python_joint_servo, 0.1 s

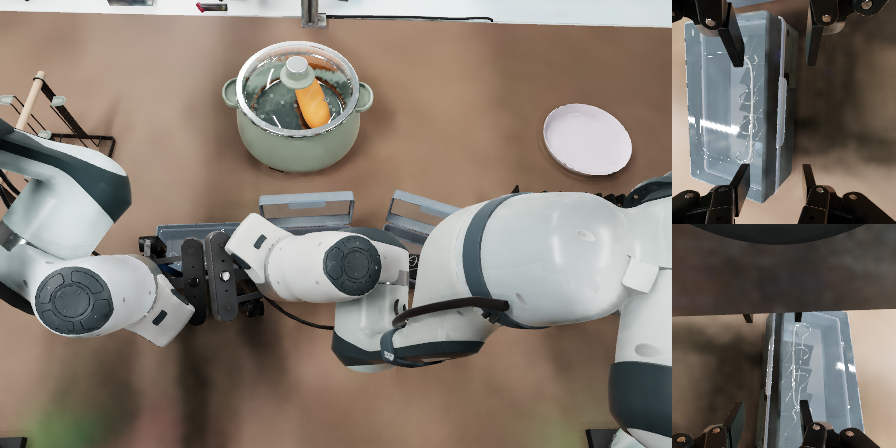R joints 75 42 -14 -113 -23 193 -12, 303 147 63, 29 55 -79, 91 10 41, 49. L joints 29 14 -73 -156 89 149 -40, 293 250 62, 41 3 -91, -91 -9 -41, 47. Camera -8 2 863, 45 -4 -89, -2 -100 4
right.servo_j([1.315, 0.733, -0.242, -1.974, -0.400, 3.373, -0.214])
right.gripper.move(0.049)
left.servo_j([0.501, 0.244, -1.280, -2.721, 1.553, 2.600, -0.699])
left.gripper.move(0.047)

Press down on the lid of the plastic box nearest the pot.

right.servo_j([1.315, 0.732, -0.241, -1.973, -0.400, 3.368, -0.214])
right.gripper.move(0.048)
left.servo_j([0.506, 0.234, -1.284, -2.723, 1.545, 2.610, -0.696])
left.gripper.move(0.048)
